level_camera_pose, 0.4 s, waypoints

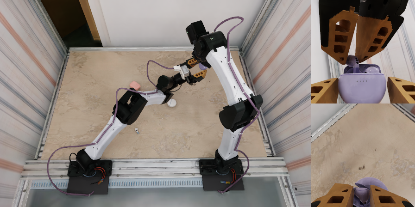R 224 648 592, 33 79 52, 75 12 -65, 15. L 211 688 582, 81 -56 20, 36 19 -91, 49. Camera 939, 0 87 49, 100 0 0
R556662398533579552575512435015 L553672395581444520536519409049

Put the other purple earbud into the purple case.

R555662398531580551575512435011 L552672396580444523538517409006
